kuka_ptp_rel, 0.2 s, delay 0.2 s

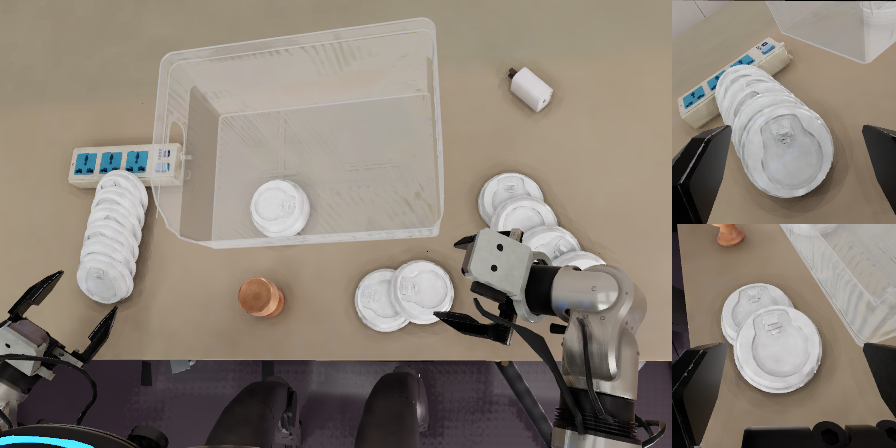R joints -20 -57 5 17 26 6 87, 261 -179 72, 12 83 -55, 97 -21 -10, 82. L joints 24 32 36 -10 -19 -8 -54, 202 292 79, 89 -33 -31, -43 -83 -36, 82. Camera 155 -194 705, 24 24 -94, 11 -97 -22

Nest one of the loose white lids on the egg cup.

R: PTP_REL {A1 -0.15, A2 -0.34, A3 0.00, A4 0.01, A5 0.23, A6 0.04, A7 0.03}
L: PTP_REL {A1 0.24, A2 0.06, A3 0.02, A4 -0.61, A5 -0.12, A6 0.48, A7 0.15}
